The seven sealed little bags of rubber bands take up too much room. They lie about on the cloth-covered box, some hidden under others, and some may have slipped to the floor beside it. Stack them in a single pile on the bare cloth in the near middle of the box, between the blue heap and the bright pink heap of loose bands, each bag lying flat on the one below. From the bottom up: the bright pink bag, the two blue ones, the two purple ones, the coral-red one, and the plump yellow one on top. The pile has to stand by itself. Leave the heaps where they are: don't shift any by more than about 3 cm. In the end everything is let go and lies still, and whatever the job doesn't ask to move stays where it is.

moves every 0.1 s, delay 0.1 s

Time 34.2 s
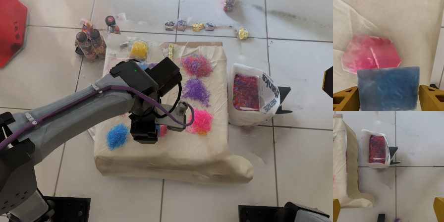C573 R591609301505589545600498492093 L490666291509599488493489401054

L509514507502500498500
L508512507502500498500
L508511507502500498500
L507511507
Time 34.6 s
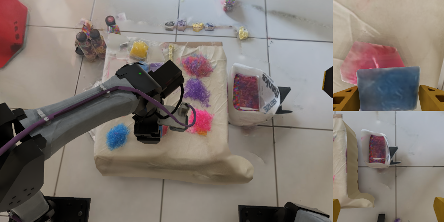C573 R591609301505589545600498492093 L491670291509599489493489401054

L507510507
L506510506
L506509506
L505506505
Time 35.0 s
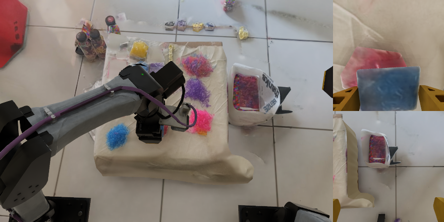C573 R591609301505589545600498492093 L492672292510599489493489401054

L504505505
L504504504
L504504504
L503504504
L503504504
L503504504
L503504504
L503504504
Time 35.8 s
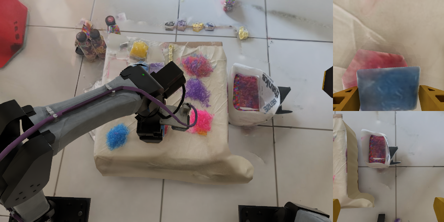C573 R591609301505589545600498492093 L493672292510599489493490401054

L503503503
L502502502
L501501502
L501501501
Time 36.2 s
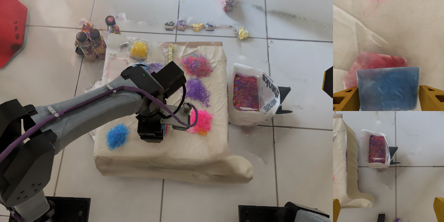C573 R591609301505589545600498492093 L493673293511599490493490401054

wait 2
L501500503
L501499505
L502498505
L502498505
L502497505
L502497505
L502497505
L502497505
L502497505
L502497504
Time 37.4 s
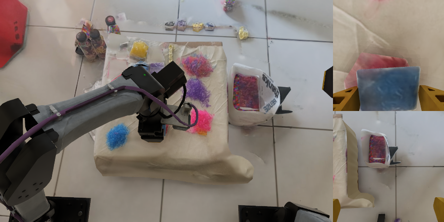C573 R591609301505589545600498492093 L493673293511599490493490401054

L501497502
L499497501
L499497500
L499497500
L499497500
L499497500
L499497500
L499498500
L499498500
L498498500
L498498500
L498499499
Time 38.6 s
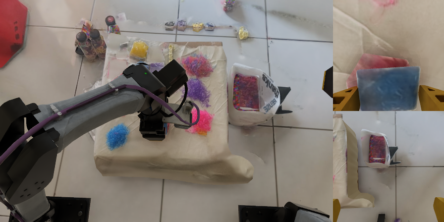C573 R591609301505589545600498492093 L494673294511599490493491401054

L498499499
L498499499
L498499499
L498499499
L498499499
L498497500
L498496500
L498497502
L498498504
L498499503
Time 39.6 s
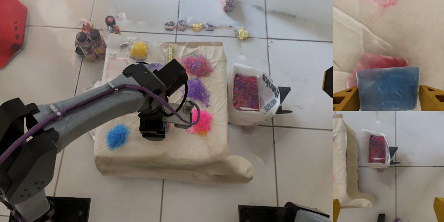C573 R591609301505589545600498492093 L494672294511599490493491401054

L497499503
L497500501
L497500501
L498500501
L498500501
L498500501
L498500501
L498500501
L498500501
hold
